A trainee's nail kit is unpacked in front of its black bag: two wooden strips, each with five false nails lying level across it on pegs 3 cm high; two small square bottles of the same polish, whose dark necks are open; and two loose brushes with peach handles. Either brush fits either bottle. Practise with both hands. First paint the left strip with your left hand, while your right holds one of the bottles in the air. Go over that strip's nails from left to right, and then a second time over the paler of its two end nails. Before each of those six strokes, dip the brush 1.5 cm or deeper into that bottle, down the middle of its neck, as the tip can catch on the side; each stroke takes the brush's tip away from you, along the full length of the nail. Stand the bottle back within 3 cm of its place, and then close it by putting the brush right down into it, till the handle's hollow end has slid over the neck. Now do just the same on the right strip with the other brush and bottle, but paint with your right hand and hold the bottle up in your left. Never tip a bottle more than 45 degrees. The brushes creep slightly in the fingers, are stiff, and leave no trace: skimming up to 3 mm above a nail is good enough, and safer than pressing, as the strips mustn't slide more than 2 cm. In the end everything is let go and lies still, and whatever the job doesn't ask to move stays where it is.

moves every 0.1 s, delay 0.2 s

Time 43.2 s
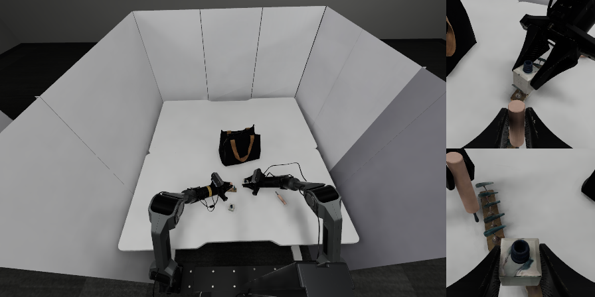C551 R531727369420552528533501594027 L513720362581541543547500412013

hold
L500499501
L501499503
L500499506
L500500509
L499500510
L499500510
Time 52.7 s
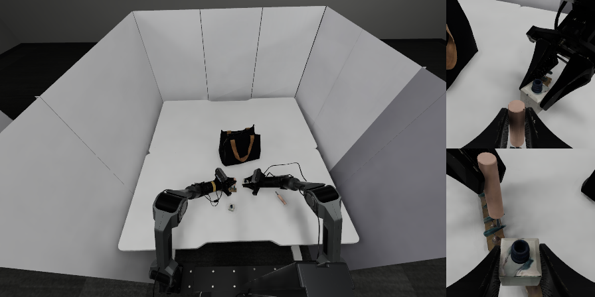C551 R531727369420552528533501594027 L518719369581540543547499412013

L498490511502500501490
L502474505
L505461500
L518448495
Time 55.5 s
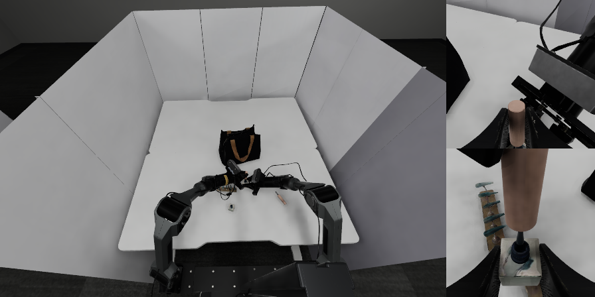C551 R531727369420552528533501594027 L533704369580541544548500412013

L499514501
L499511501
L499508501
L500504500
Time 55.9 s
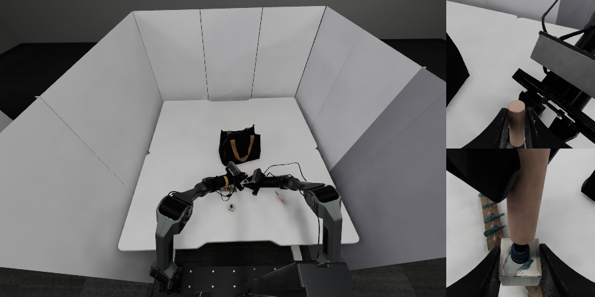C551 R531727369420552528533501594027 L533709369580542544548500412013

L501501499
hold
hold
hold
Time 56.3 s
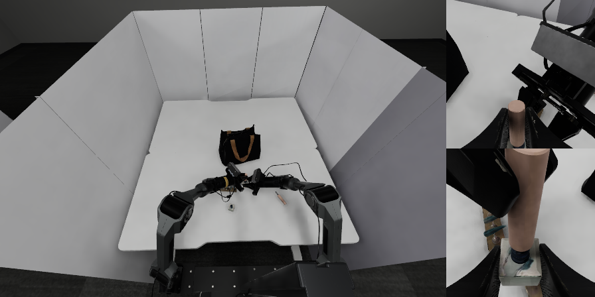C551 R531727369420552528533501594027 L533710369580541544548500412013

hold
L501489502501500499490
L501479504503500499490
L501470504
L500461504503499500490
L493469501502500500490
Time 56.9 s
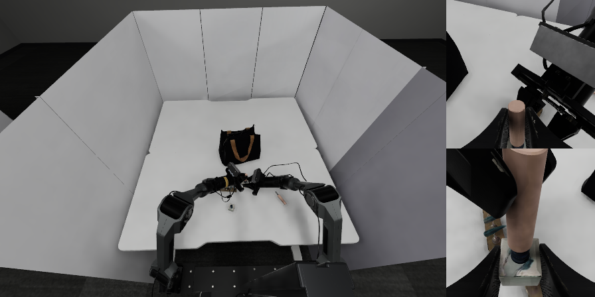C551 R531727369420552528533501594027 L533708369580541543547500412013

L487480498
L468490494
L451494489
L439500485
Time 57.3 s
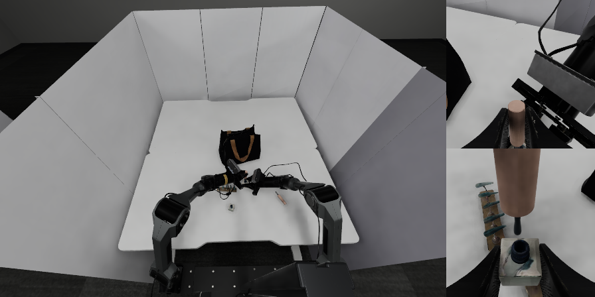C551 R531727369420552528533501594027 L530702368580541544547501412013

L435504484
L436521483501502500490
L437536483500501500490
L451539487
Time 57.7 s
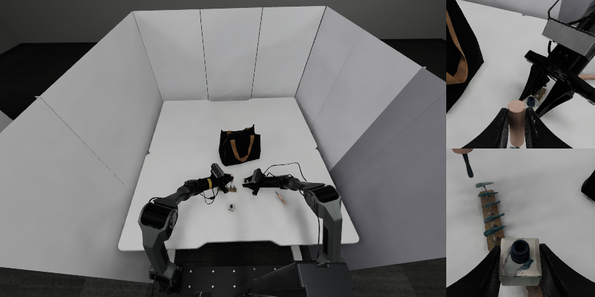C551 R531727369420552528533501594027 L508705364580541544549499413013

L464539490501501499490
L484526499
L496514507502502500490
L502506509
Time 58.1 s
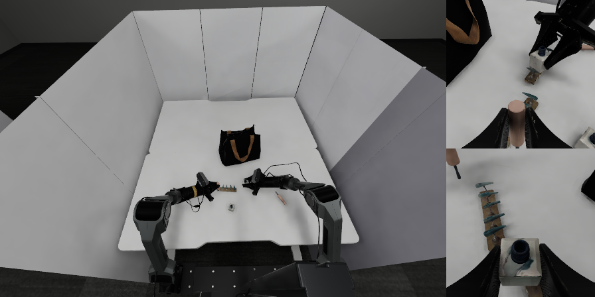C551 R531727369420552528533501594027 L494718360580541544548499412013

L503502510
L503500506
L502498504
L501497504
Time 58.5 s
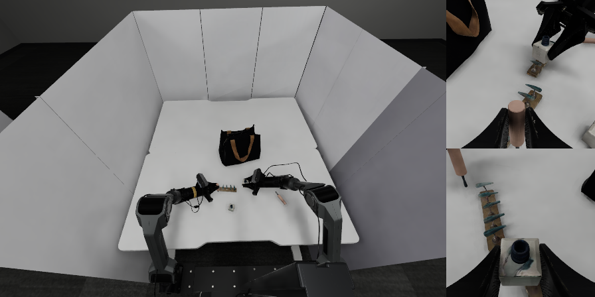C551 R531727369420552528533501594027 L495721362580541543548499412013

L501497504
L501497504
L501498503
hold
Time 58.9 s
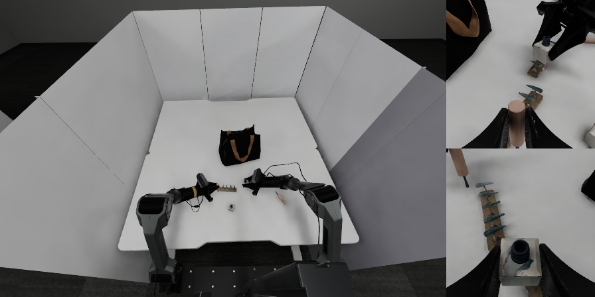C551 R531727369420552528533501594027 L495720362580541543548500412013

hold
hold
hold
L500500501
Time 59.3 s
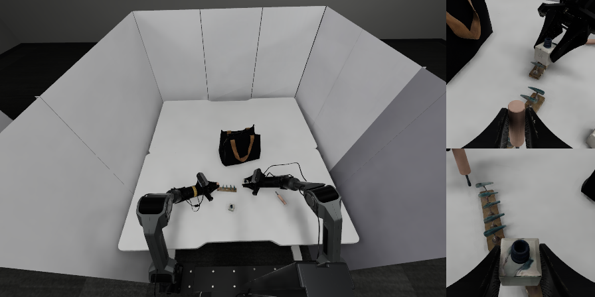C551 R531727369420552528533501594027 L495720363580541543547500412013

L501499502
L501499505
L501499508
L501500509
L501500509
L501501508
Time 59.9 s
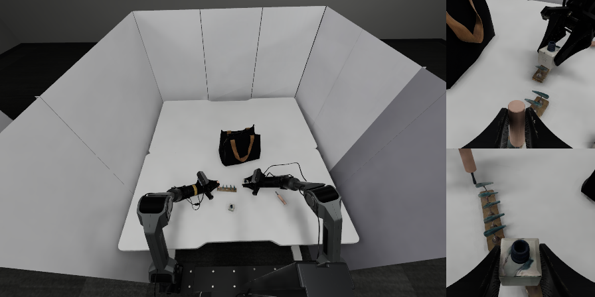C551 R531727369420552528533501594027 L495719366581540544548501412013

L500502508
L500503509
L500504509
L500504509
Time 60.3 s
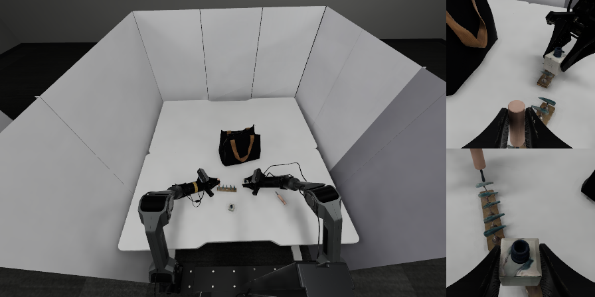C551 R531727369420552528533501594027 L496718369581539544547501412013

L500504509
L500498510
L499492511500500501490
L499481512
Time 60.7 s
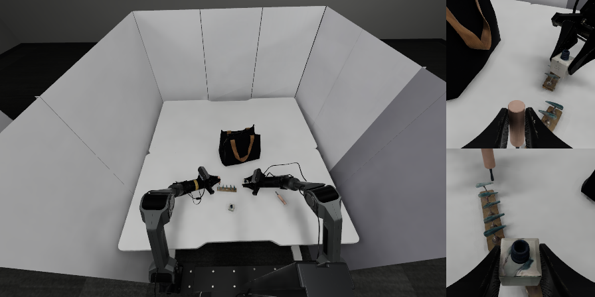C551 R531727369420552528533501594027 L497718372581539544547501412013

L499471513
L499475511
L498482508499499502490
L498492504
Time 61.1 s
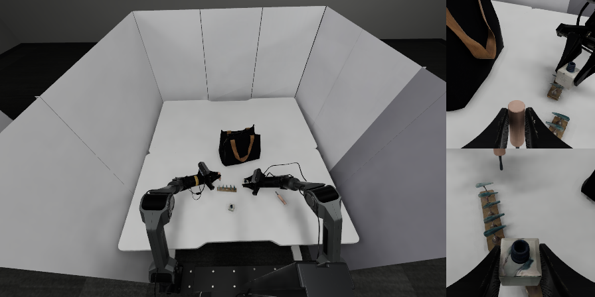C551 R531727369420552528533501594027 L497712376582538543546500411013

L497496502
L498496501
L498496502
L497495502
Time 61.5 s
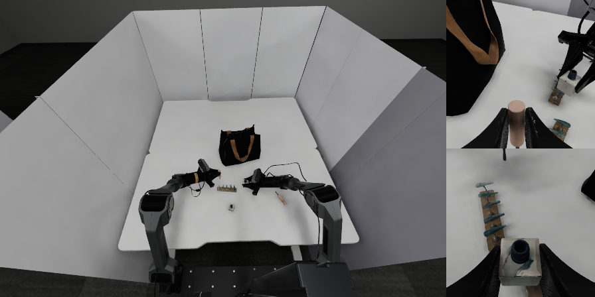C551 R531727369420552528533501594027 L497711377582539542546498411013

L497495502
L498496501
L499498501
hold
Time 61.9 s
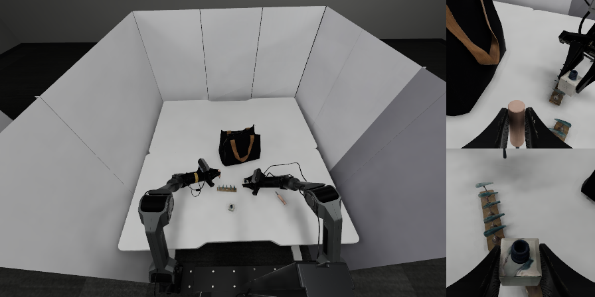C551 R531727369420552528533501594027 L497710377581540543547500412013

hold
hold
R495497493500500502490
R491494486500499504490
R489497472500502507490 L502501498499499499490
